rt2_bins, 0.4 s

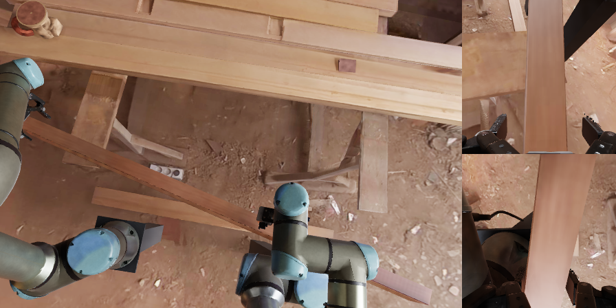R 120 -238 905, -27 -27 -92, 96 -14 -24, 49. L 328 618 820, -28 -33 -90, -95 25 21, 88. Camera 144 22 1863, 20 -4 -98, 16 -98 8

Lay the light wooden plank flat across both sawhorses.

0 128 128 128 128 128 128 236 123 111 129 132 126 126 0
